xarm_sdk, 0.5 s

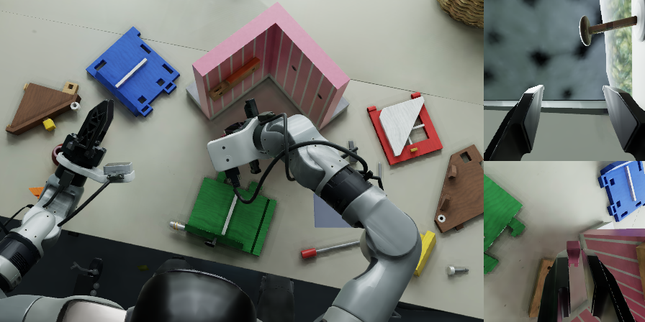R 331 39 98, 15 58 -80, 76 46 47, 11. L 319 233 168, 92 -29 27, 33 17 -93, 56. Camera 77 -32 936, 25 5 -97, 20 -98 0
right.set_servo_cartesian([331.0, 39.3, 98.5, 149.8, -21.6, 133.4])
right.set_gripper_position(112)
left.set_servo_cartesian([319.0, 232.9, 167.9, -73.9, 14.8, -103.5])
left.set_gripper_position(572)

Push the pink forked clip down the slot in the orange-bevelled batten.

right.set_servo_cartesian([335.6, 40.9, 128.8, 144.2, -39.3, 120.9])
right.set_gripper_position(0)
left.set_servo_cartesian([319.0, 232.8, 167.8, -73.8, 14.9, -103.4])
left.set_gripper_position(588)
